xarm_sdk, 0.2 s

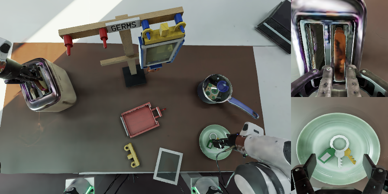R 347 -419 78, -5 1 -100, 31 -95 -2, 82. L 633 491 208, 0 1 -100, 47 -88 -1, 20. Camera 470 4 763, 15 -2 -99, 0 -100 2
right.set_servo_cartesian([346.7, -418.6, 78.0, -178.8, 2.7, 18.1])
right.set_gripper_position(784)
left.set_servo_cartesian([633.3, 490.9, 207.7, -179.7, 0.0, 27.9])
left.set_gripper_position(195)

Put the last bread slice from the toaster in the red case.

right.set_servo_cartesian([346.9, -418.6, 78.1, -178.8, 2.6, 18.1])
right.set_gripper_position(785)
left.set_servo_cartesian([633.7, 491.0, 232.0, -179.6, 0.1, 27.9])
left.set_gripper_position(194)
